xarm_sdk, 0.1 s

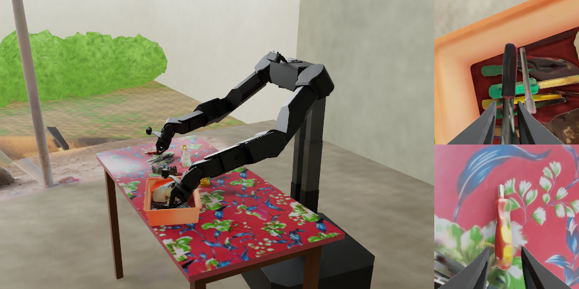R 576 -313 22, 30 -32 -90, -43 -89 18, 37. L 675 336 51, 56 -15 -82, -49 -86 -18, 25. Camera 993 1686 795, -32 -88 -34, -94 34 0
right.set_servo_cartesian([575.5, -313.4, 22.2, 168.9, -23.8, -21.2])
right.set_gripper_position(312)
left.set_servo_cartesian([674.6, 336.0, 50.5, -167.7, -33.2, -36.4])
left.set_gripper_position(210)

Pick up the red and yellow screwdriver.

right.set_servo_cartesian([575.3, -313.2, 16.6, 169.2, -23.8, -21.5])
right.set_gripper_position(324)
left.set_servo_cartesian([676.7, 334.5, 75.7, -167.9, -34.3, -36.3])
left.set_gripper_position(215)
